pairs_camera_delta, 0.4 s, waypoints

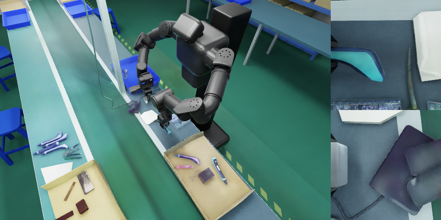R -140 -87 1437, -1 63 78, -44 -70 56, 53. L -5 110 1251, -1 64 77, 83 -42 36, 20. Camera 1125, 1 -63 -78

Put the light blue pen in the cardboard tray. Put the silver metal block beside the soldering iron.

R: position x=+4 y=+14 z=-10 rotation rx=+0.1 ry=-0.6 rz=-0.6 grip=-13 | L: position x=+12 y=+4 z=-8 rotation rx=+0.2 ry=+0.0 rz=+0.0 grip=-14
